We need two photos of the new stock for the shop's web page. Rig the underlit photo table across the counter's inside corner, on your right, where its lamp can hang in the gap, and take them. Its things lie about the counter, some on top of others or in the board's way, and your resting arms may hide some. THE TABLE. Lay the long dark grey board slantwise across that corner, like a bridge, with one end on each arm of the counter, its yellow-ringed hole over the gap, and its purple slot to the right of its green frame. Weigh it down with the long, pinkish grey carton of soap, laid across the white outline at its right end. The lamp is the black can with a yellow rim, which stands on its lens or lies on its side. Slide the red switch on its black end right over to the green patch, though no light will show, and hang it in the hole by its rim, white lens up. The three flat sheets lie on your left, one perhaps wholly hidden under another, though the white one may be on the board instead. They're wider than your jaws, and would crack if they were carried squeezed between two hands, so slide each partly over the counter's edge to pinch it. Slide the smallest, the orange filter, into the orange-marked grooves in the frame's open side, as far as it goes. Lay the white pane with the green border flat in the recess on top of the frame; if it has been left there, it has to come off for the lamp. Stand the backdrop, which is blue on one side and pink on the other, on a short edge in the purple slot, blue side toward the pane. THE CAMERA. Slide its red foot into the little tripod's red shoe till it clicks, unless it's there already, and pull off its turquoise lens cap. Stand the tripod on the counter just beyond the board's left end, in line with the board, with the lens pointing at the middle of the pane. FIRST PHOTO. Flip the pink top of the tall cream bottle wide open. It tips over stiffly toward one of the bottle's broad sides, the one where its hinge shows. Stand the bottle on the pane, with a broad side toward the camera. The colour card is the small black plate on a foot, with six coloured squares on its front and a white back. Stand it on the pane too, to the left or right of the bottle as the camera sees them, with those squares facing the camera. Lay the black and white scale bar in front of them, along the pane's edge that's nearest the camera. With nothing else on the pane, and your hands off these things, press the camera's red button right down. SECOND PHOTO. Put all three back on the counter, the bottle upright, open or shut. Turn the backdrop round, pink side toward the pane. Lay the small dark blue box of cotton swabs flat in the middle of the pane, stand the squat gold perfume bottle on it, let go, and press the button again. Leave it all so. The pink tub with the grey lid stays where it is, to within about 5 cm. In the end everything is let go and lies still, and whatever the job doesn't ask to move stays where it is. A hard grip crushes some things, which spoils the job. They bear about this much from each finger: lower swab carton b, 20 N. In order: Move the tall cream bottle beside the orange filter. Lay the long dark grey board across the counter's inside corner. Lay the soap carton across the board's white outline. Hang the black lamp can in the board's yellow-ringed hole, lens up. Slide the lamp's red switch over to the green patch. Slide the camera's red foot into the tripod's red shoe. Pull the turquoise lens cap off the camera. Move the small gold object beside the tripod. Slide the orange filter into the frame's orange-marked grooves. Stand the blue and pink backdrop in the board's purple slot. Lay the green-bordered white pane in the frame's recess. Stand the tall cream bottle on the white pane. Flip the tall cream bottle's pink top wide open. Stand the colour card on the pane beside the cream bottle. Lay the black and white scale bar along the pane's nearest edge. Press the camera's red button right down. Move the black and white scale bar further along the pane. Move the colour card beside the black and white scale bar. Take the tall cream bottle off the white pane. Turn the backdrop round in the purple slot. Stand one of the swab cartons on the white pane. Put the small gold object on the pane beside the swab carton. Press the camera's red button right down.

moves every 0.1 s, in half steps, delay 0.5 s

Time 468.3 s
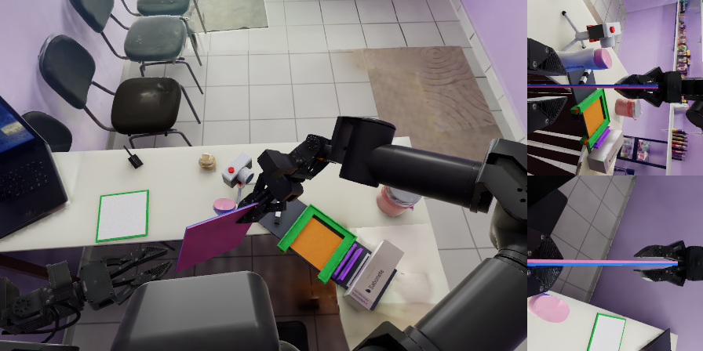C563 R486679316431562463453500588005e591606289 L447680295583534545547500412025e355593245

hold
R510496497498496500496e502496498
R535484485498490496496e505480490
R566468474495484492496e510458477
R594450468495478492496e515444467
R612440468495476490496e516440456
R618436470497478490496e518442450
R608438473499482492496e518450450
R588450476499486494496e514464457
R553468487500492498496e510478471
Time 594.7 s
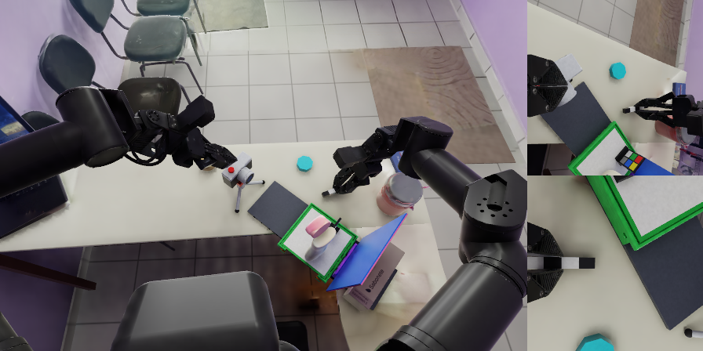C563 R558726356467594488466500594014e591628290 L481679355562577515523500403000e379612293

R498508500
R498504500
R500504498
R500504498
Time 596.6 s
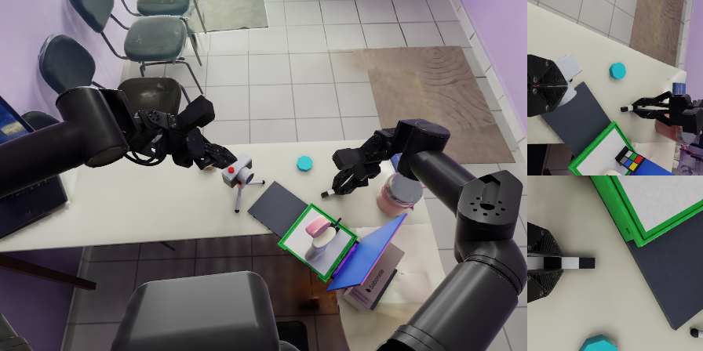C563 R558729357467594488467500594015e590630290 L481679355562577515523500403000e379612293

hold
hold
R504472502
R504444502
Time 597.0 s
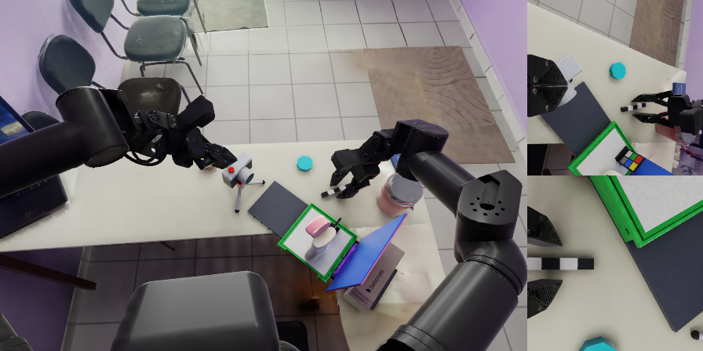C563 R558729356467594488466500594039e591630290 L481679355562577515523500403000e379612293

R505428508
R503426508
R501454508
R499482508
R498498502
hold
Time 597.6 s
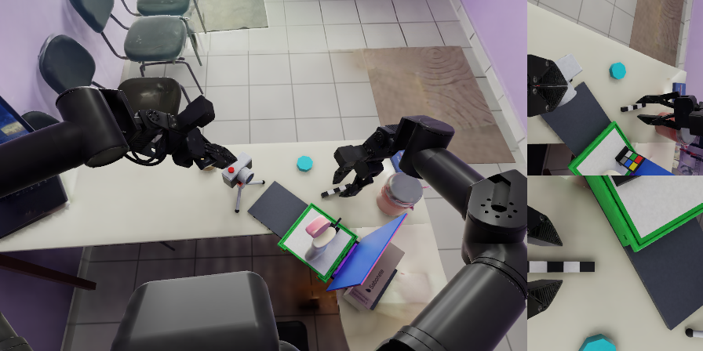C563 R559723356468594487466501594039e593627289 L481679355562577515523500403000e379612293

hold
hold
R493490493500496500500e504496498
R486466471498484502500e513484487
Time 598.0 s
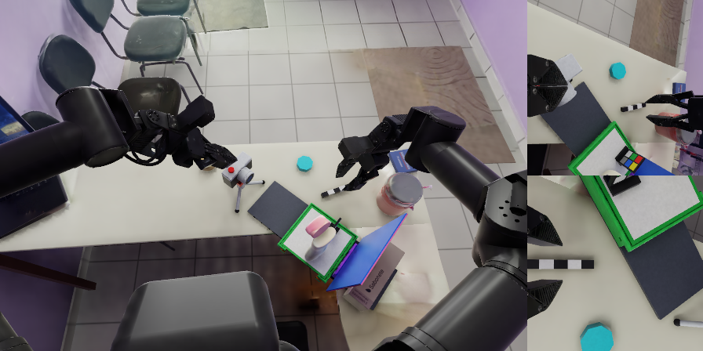C563 R559715357468594488467500594039e595623287 L481679355562577515523500403000e379612293

R477438446498472504500e526468472
R473418422500462502500e534460457
R472408404502456500500e540458446
R471410398502454502500e537464443
R480422403504456500500e531472445
R487442423506466499500e524482454
R492464451504478500500e515490469
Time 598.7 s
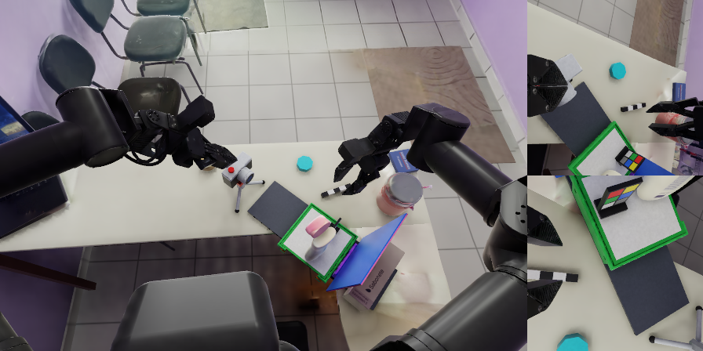C563 R556707348468593482453502588039e598620283 L481679355562577515523500403000e379612293

R498486480502492500500e505496488
R500498496
hold
hold
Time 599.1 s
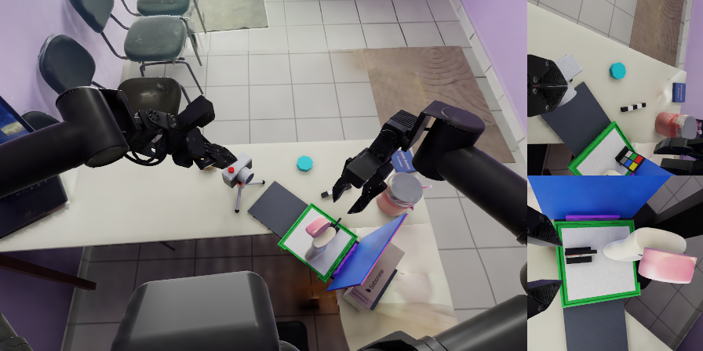C563 R551691328476593474428501570039e604613273 L481679355562577515523500403000e379612293

hold
hold
hold
R498530498500500500494
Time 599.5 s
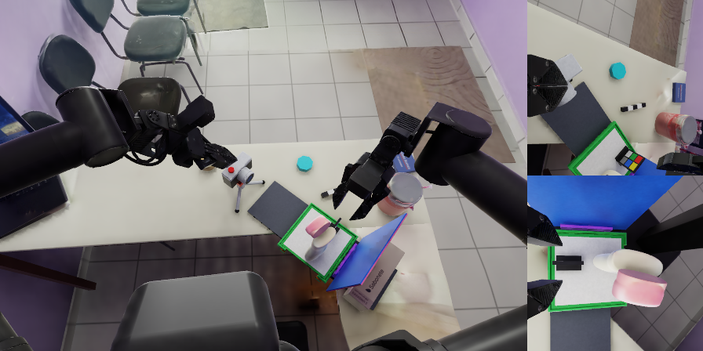C563 R551688324477594473424500565039e606612270 L481679355562577515523500403000e379612293

R496560494500500500494
R497566488
R493560487
R491556485
R493536487
R493530487
R491532489
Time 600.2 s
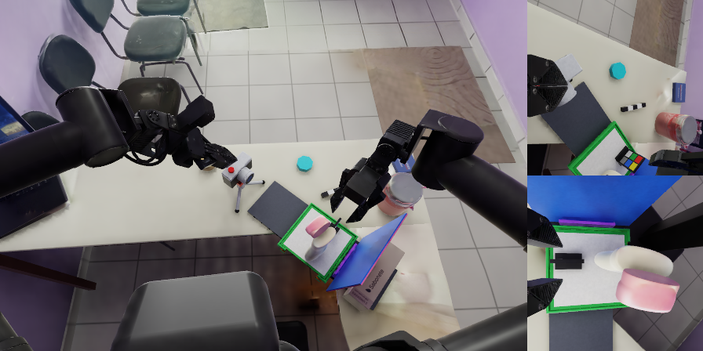C563 R550695323477594475424499565036e606613271 L481679355562577515523500403000e379612293

R493530489
R495516492498502498466
R498506498498502498466
R500502498500500500476
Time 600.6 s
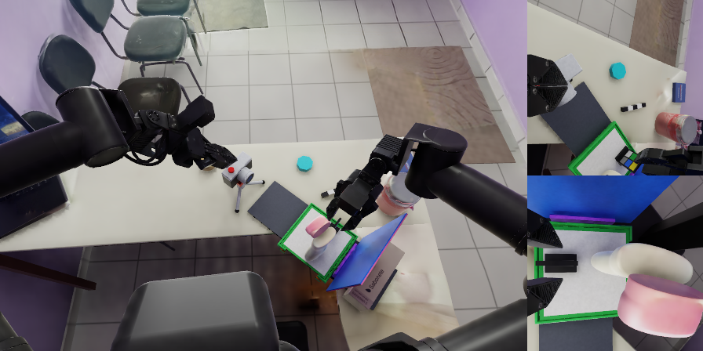C563 R549704321477594474424499565035e605615272 L481679355562577515523500403000e379612293

R500502498500500500494
R500502498500500500495
R500502498500500500495
R500502498500500500495
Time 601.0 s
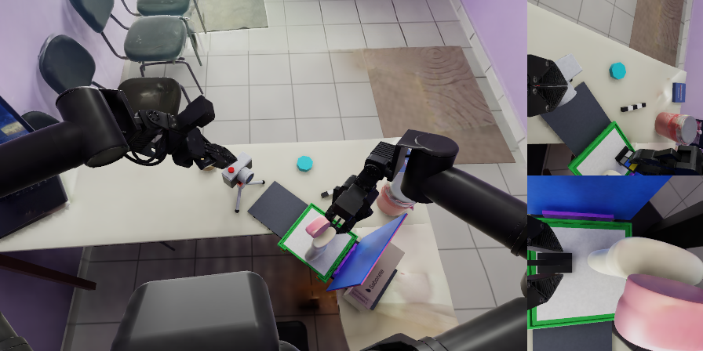C563 R548708320477594474425500566016e605616272 L481679355562577515523500403000e379612293

R500476500
R500450500
R499460506
R499484508
R500496502
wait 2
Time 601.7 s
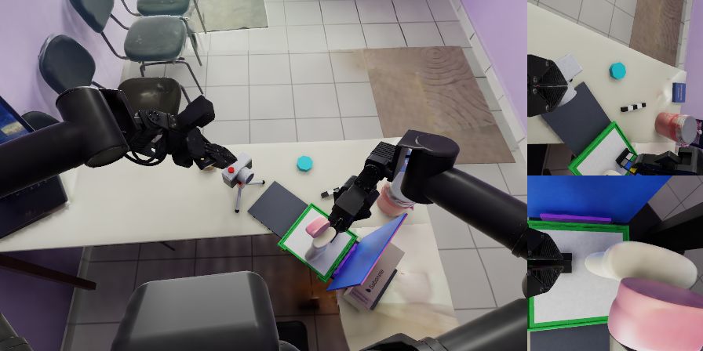C563 R548706319478594473425501566006e605616272 L481679355562577515523500403000e379612293

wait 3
R518494525500516500495
R536490547500530500495
R531494535500522500495
R531498535500522500495
R540500547500532500495
R547510556500536498495
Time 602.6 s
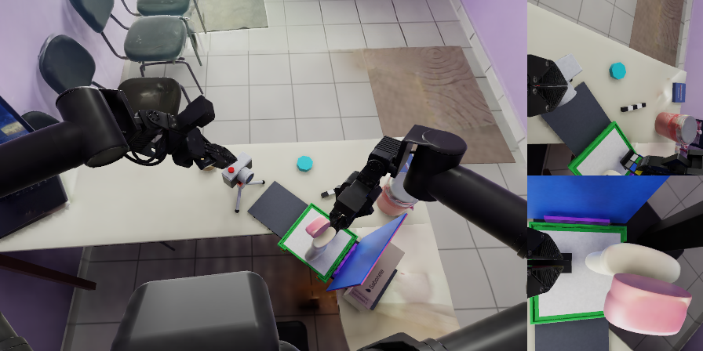C563 R548702320477594474426500567006e606615270 L481679355562577515523500403000e379612293

R547518554500536498495
R536540543500528500495
R526552528500520500495
R519552514498514498495
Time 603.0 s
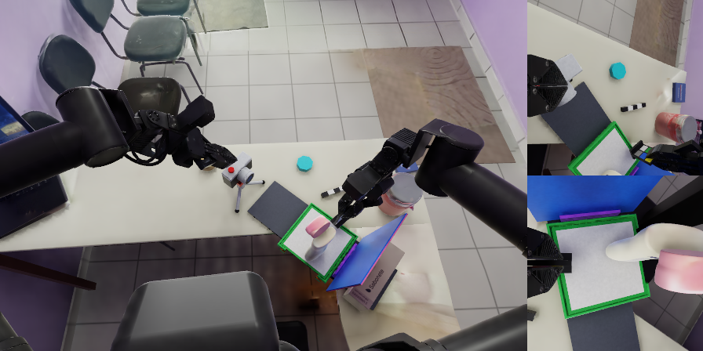C563 R554701328472594478440500580006e606615270 L481679355562577515523500403000e379612293

R515542511498510498495
R509526507
R504524502
R500526500500502500495
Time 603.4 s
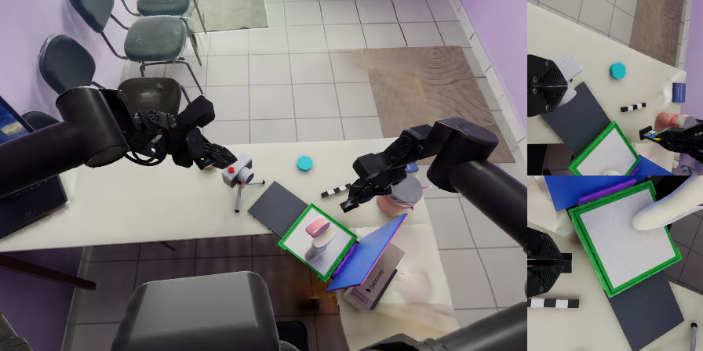C563 R563705339468594487460499592006e606616271 L481679355562577515523500403000e379612293

R502526498
R504522498
R502518498
R500516498
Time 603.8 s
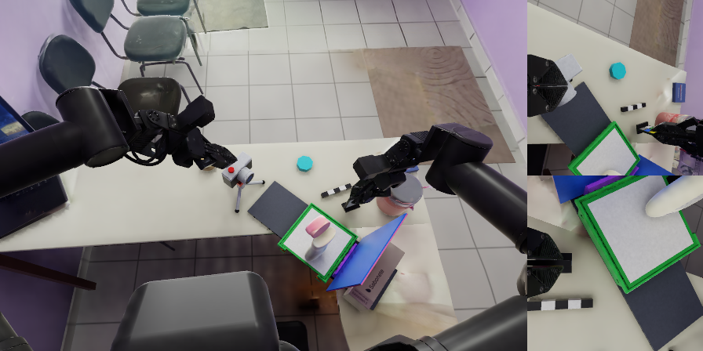C563 R565712342468594488466500594006e605618273 L481679355562577515523500403000e379612293

R500512498
R500512498
R500514498
R500516498
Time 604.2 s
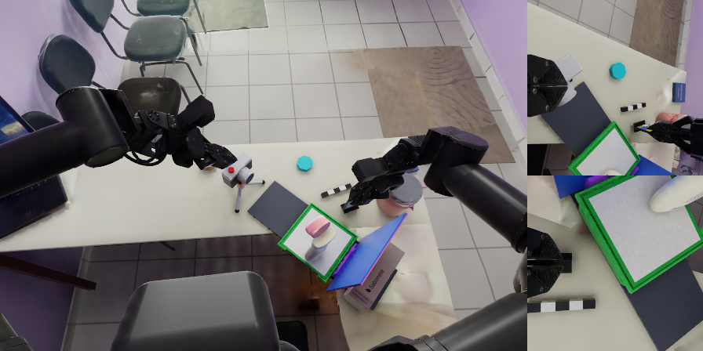C563 R565715342467594489467500594006e604619274 L481679355562577515523500403000e379612293

R502512498
R502506498
R500504498
R500504498
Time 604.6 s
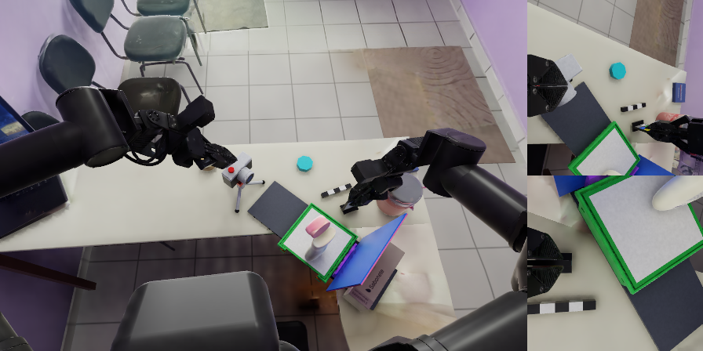C563 R565717342467594489467500594006e604619275 L481679355562577515523500403000e379612293

R500504498
R500504498
hold
hold
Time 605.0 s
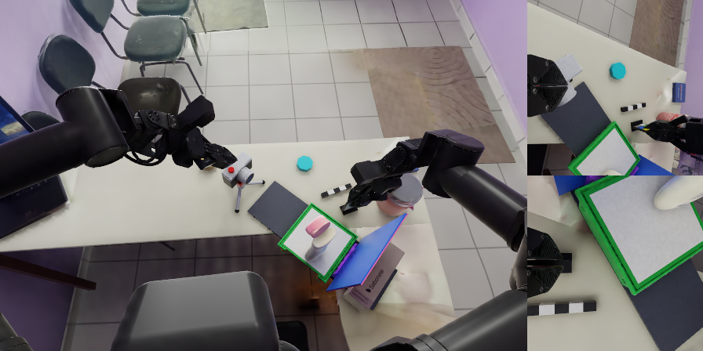C563 R565718342467594489467500594006e603620276 L481679355562577515523500403000e379612293

R500502500500500500529
R500502500500500500529
R500502498498500500524
R500500500500500500510
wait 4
R510472503
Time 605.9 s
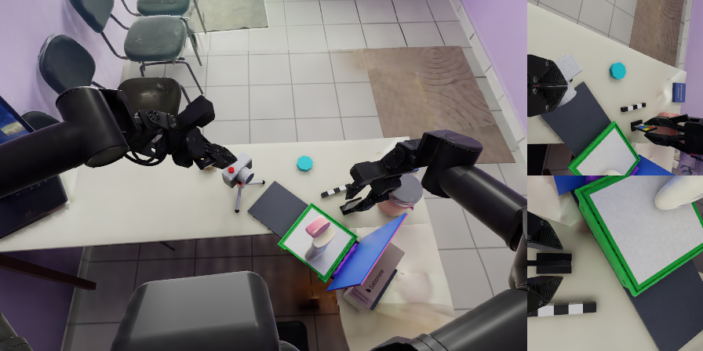C563 R565719342468594488466500594032e603620276 L481679355562577515523500403000e379612293

R519446506
R521432514
R517430517
R509458511
R501484510
R500496502
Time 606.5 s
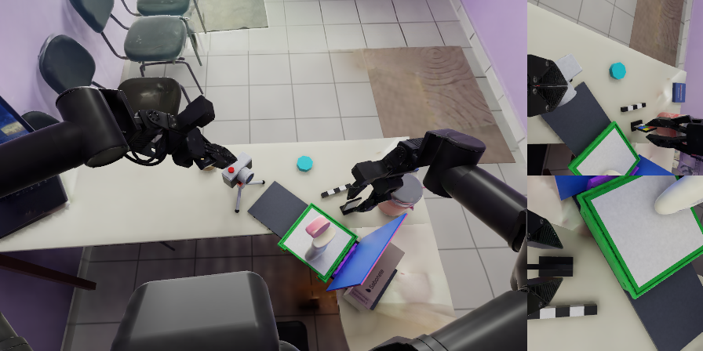C563 R567716341468594487466501594033e604619275 L481679355562577515523500403000e379612293

hold
hold
hold
hold
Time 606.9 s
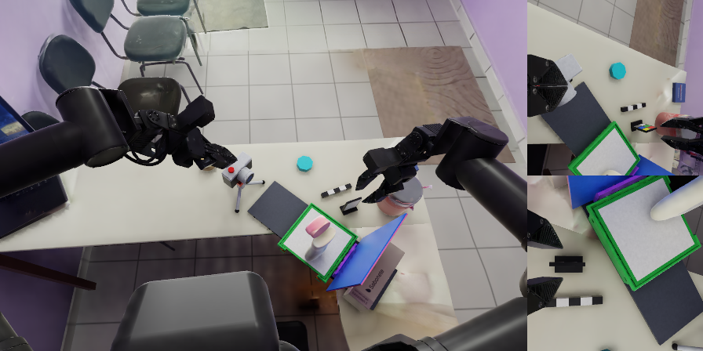C563 R570706343468594488466500594033e605617273 L481679355562577515523500403000e379612293

hold
R494494497498498502500e498498502
R476484480491496509500e498496504
R458472459483490517500e497490506
R445458446480484524500e495484508
R445442438478482526500e495480508
R446428436478482530500e495476506
R451418440481480532500e495474506
R463414447483480532500e493474507
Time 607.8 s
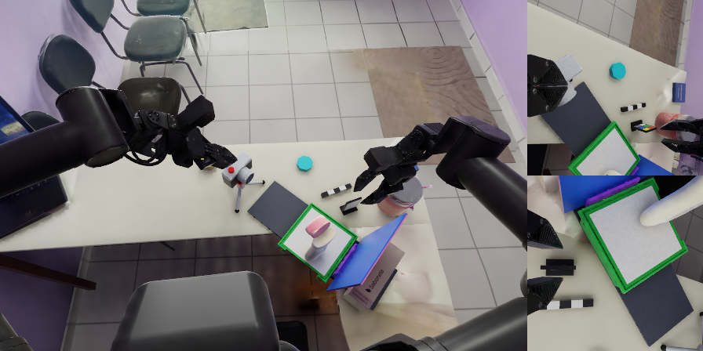C563 R566703340463591483464503593033e605616273 L481679355562577515523500403000e379612293

R474414456486482529500e493474507
R485424465490486525500e494474503
R494436474496488520500e496476500
R498452482497492514500e496482500
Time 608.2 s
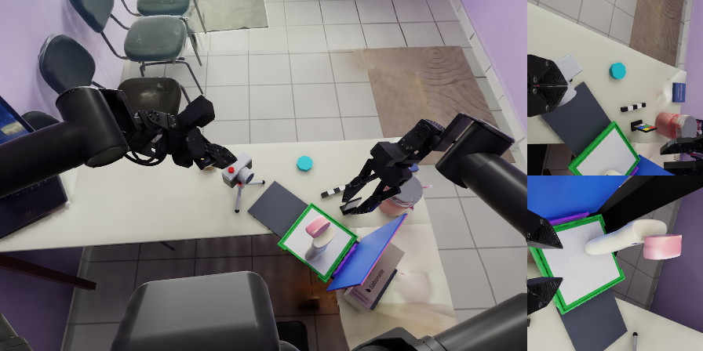C563 R554689327447576464451508587033e604612274 L481679355562577515523500403000e379612293

R499472490499496508500e498488500
R500492496e498496502
hold
hold
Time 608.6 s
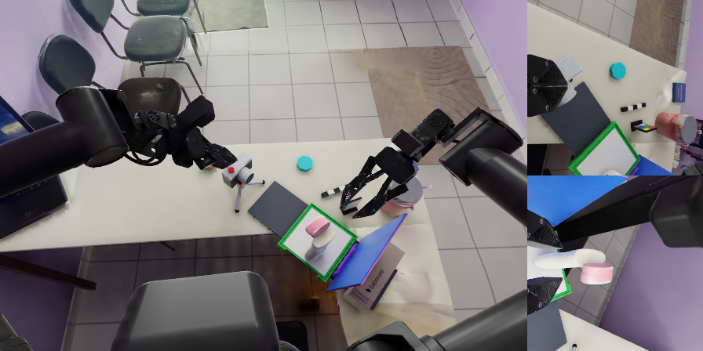C563 R549672318437559451440503580033e603607275 L481679355562577515523500403000e379612293

hold
hold
hold
hold
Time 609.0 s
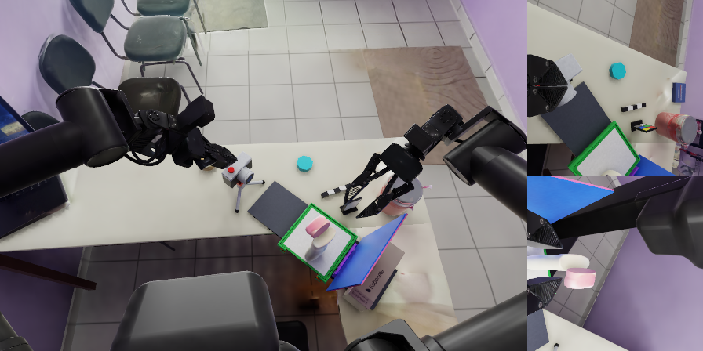C563 R549666316434555449438500579033e603605274 L481679355562577515523500403000e379612293

hold
R500530500500500500529
R500560500500500500529
R502574498498500498521
R489572489498500498508
R478568482
R483548483
R474538472
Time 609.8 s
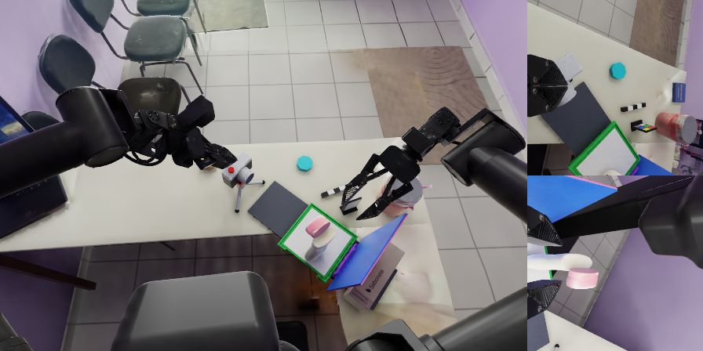C563 R548670316435556449438499578047e602606276 L481679355562577515523500403000e379612293

R459538465e495496506
R463528469e495494506
R469526470
R465528471
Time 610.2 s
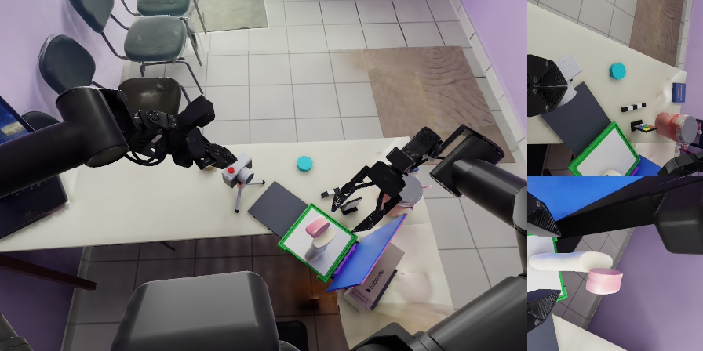C563 R546684315435556449438500578061e600611280 L481679355562577515523500403000e379612293

R476518480
R480516482
R478520482
R480518482
